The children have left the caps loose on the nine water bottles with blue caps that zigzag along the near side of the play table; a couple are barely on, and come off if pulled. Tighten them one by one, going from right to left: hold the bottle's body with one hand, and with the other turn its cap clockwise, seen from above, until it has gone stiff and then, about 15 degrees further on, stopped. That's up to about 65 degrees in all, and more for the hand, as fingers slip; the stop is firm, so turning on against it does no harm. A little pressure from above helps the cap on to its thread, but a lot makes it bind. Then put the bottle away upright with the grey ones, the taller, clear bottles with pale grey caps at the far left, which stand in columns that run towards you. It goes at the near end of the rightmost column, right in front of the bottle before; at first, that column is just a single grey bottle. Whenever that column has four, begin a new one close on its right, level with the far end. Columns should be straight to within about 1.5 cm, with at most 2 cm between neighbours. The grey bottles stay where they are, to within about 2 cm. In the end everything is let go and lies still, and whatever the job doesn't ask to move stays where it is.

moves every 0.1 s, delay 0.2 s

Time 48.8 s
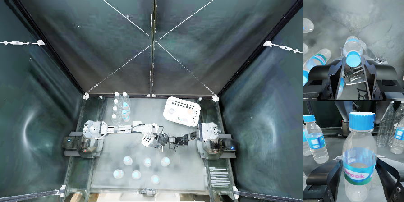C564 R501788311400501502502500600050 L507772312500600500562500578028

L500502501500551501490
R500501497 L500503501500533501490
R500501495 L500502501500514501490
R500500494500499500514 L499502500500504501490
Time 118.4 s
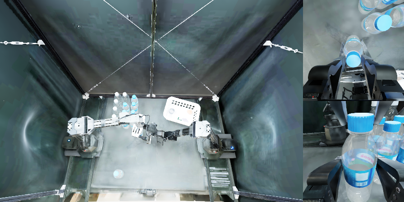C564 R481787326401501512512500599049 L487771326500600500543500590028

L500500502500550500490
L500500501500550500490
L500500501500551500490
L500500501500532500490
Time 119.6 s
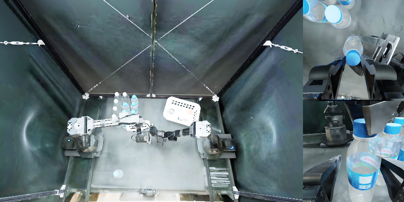C564 R481786326401500512512500599062 L489772326499600500598501519028

R501502502
R501502501
hold
hold
hold
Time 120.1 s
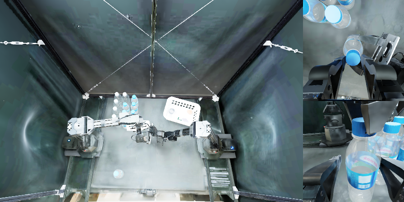C564 R481786326401501513513500599062 L488772326499600500598501519028

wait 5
R505501499500501500500 L497498499
R511502498500502500500 L494497498500498499490
R520502495500504500500 L490497498500497499490
R526501490500506500500 L489498499500495500490
R527500483500506500500 L494499503500493500490
R527501478500505500500 L499500508500492500490
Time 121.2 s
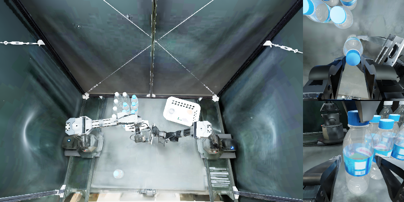C564 R487787326402501518518500598062 L486771326500600500598500521027

R521501473 L507501515500491500490
R515502469 L514501521500490500490
R506502464499497500500 L522501527500490500490
R499503462499495500500 L524501531500489500490
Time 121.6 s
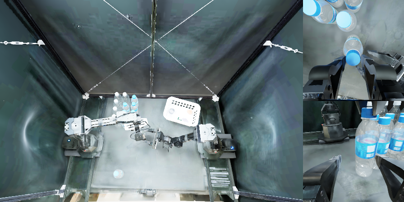C564 R494787318403500523523499597062 L486770330500600500595500531027

R493503462500494500500 L522501534500489500490
R489504462500493499500 L519501537500489499490
R484506461500491499500 L516501539500489499490
R482507462500491499500 L512501540500488500490
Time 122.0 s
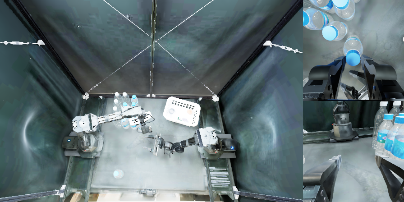C564 R493786305401500516516500599062 L493771342500600500591500542027

R480507463500490499500 L509501540500488500490
R478507462500489499500 L507501540500488499490
R477508463500488499500 L506500540500489499490
R477506462499488500500 L504500541501489499490
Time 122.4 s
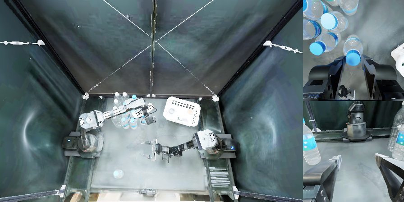C564 R487787293400500505505499600062 L495771356500600500584500554027

R477506463499488500500 L503500540500489499490
R477506462500488499500 L502501540500489499490
R476506462500488499500 L500500541500490500490
R476506462500489499500 L499500541500490500490
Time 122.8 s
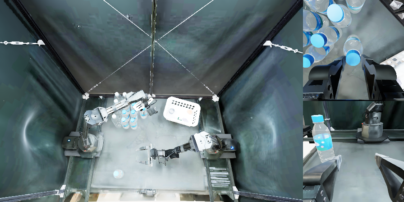C564 R480788281400500492492499600062 L495771370500600500577500564027

R478505465499490500500 L498500538500491499490
R480505468499491500500 L497500534501492499490
R487503478499494500500 L499499522501495499490
R489502482499495500500 L500498517501497499490
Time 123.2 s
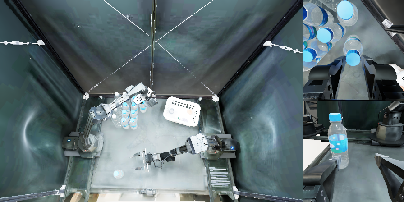C564 R473790270402501480480499598062 L493771384500600500569500572027

R489502482499495500500 L500498516500497499490
R491502486499497500500 L501499512
R493502486499497499500 L498501513
R492502486499497499500 L499502512500498499490
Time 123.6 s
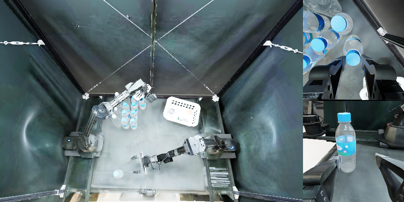C564 R469790265403501476476499597062 L492771389500600500566500575027

R493501489 L501501508
R495503490 L502502506
R495501490499498500500 L502504504
R496501491 L502503503
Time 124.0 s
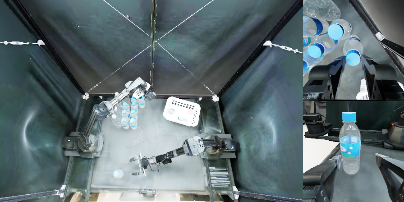C564 R468791263404501474474499597062 L491772392500600500565500576027

R495501491 L502505503
R495501491499498500500 L501508502
R494502490 L501510501
R494501489 L500510501
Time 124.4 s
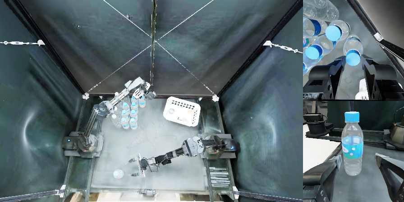C564 R467791261404501472472499596062 L491773393501600501565499576027

R496501491 L501507500
R498501493 L501503500
R498500495
R498501496
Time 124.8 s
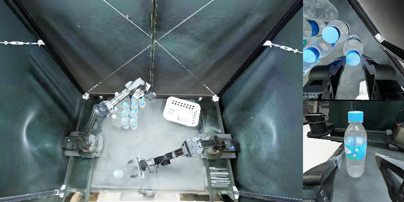C564 R466791259404501471471499596062 L491776394501600500565499576027

R498500496
R499500496
R499501497
hold
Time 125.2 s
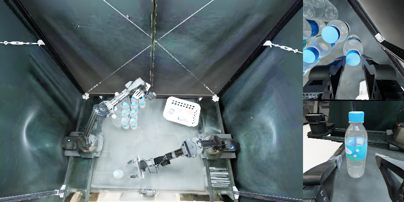C564 R465791259404501471471499596062 L491776394501600500565499576027

hold
hold
hold
hold
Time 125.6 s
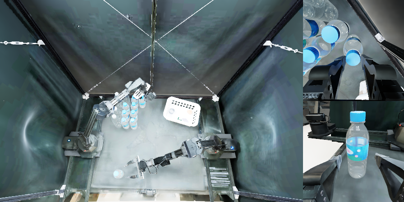C564 R465791258404501471471500596062 L491776394501600500565499576027

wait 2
R493499498 L500499500501499500521
R486500497 L500499501501499500521
R476501496 L500500500500499500514
R470501494 L500499500
R471500495 L500494499
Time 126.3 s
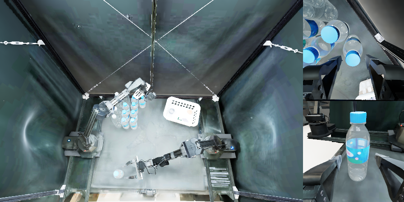C564 R461791257404501471471500596062 L491776394501600500565499576047

R473499496 L500487499
R479498497 L501482499
R484497499 L501481498
R490497500 L502484494500498500500
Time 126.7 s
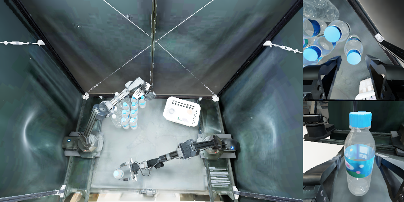C564 R452792254404501471471500596062 L491772393501600501565499576047

R494496500 L502487492500497500500
R497497502 L503489487500497500500
R499497503 L504489484500497500500
R499496503500499501466 L503490481500496500511
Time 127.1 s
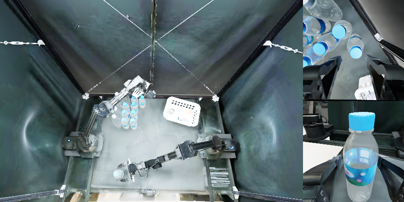C564 R449792253404502471471500596062 L490768391500600500562500579047

R499496503500499501466 L501495480500496500511
R500496502500500501478 L500499479500496500506
R500497503501500501479 L501500478500495500500
R500491503500500501479 L501501479500495501500
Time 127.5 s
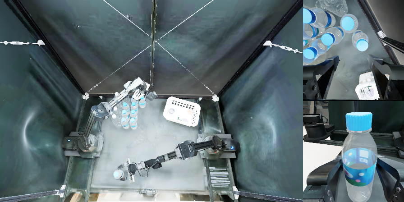C564 R449792253405502470470501595050 L491764385501600501557499582057

R500484503500500501480 L501502479499496501500
R502482506 L501502479500496500500
R504481509500501501490 L501502480500495500500
R508480517500503501490 L502501479500495500500
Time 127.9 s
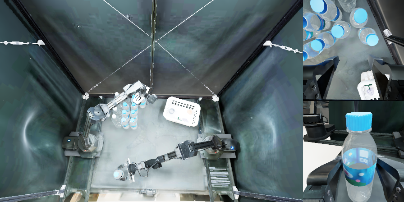C564 R450792253405502470470500595050 L491764378501600501552499586057

R510481524500504502490 L501502479499495501500
R513480532500505503490 L501503479500496501500
R515480537499506503490 L501503479500496500500
R516480540499507503490 L501503479500496500500
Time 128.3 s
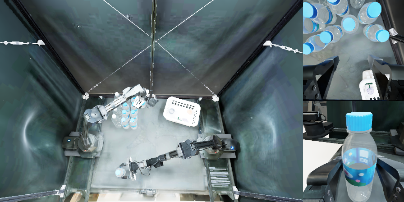C564 R453792258404504472472500596050 L491764371501600500546499589057

R517480540499507503490 L501503480500495501500
R518480540500507504490 L501503480499495501500
R519480540500507504490 L501503480500496501500
R520481540500507503490 L501503480500496501500
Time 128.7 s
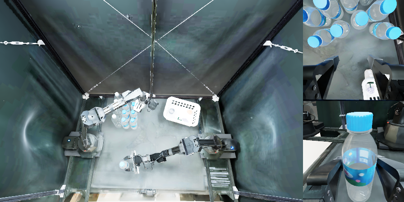C564 R459792271402504480480501598050 L491764364501600501540499592057

R520481539500507503490 L501503480500495501500
R520483540500507503490 L501504479500495501500
R520484539500507503490 L501504480500495501500
R521485540500508503490 L501503480500496501500
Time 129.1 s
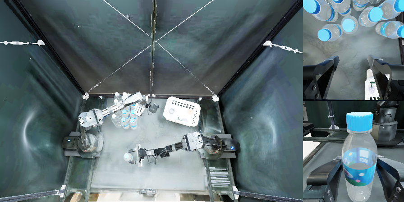C564 R465791284401504488488500599050 L491764357501600501534499594057

R521486539500508503490 L501503480500496501500
R521486539500507503490 L501504480500495501500
R521486539500507502490 L501504481500495501500
R521487539500507502490 L501504481500496500500
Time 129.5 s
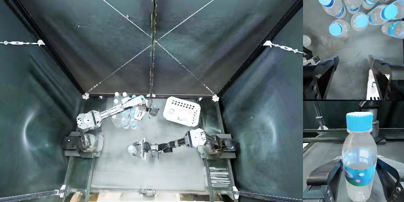C564 R472790297400503497497500600050 L491763350500600501527499596057

R521488539500507502490 L500504480500496501500
R521490537500506502490 L501503480500495501500
R520491535500506502490 L501505479499495501500
R517490529500505503490 L501505480499496501500
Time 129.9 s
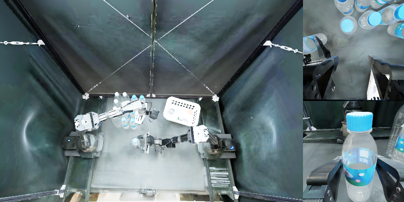C564 R478789310400503505505500600050 L491763344501600501521499598057

R515491524500503502490 L501505480500496501500
R512491518500502502490 L501504480500495501500
R511492516500502502490 L501505480500495501500
R509492512 L501506481500496501500
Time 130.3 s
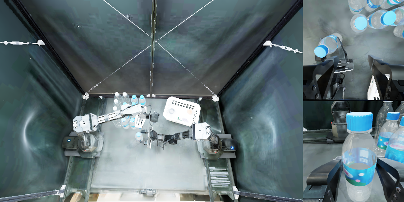C564 R482788320401503510510499600050 L491763337501600500515500599057

R508493510500502501490 L501508481500496501500
R507493509 L501510483500496502500
R507493509 L501511486500497502500
R506493507 L501509491
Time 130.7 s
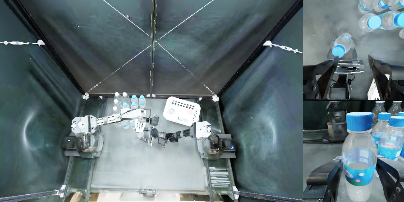C564 R484788323401502511511499599050 L491764330501600500509500600057

R506493508 L501510494
R506493508499501502490 L501510495500499501500
R505493506 L501509496
R504493504 L501509497
